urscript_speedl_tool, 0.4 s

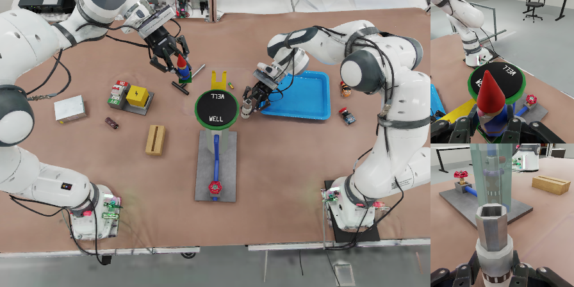R 125 1068 584, -62 46 -64, -72 -2 69, 40. L -112 697 522, 61 54 -58, -70 1 -72, 35. Camera 1120, -2 93 37, 100 2 0

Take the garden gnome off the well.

speedl(in_tool([-0.001, -0.001, 0.001, 0.00, 0.00, 0.00]), a=5) # right
rq_move(254) # right
speedl(in_tool([-0.133, 0.006, 0.015, 0.10, 0.00, -0.06]), a=5) # left
rq_move(254) # left
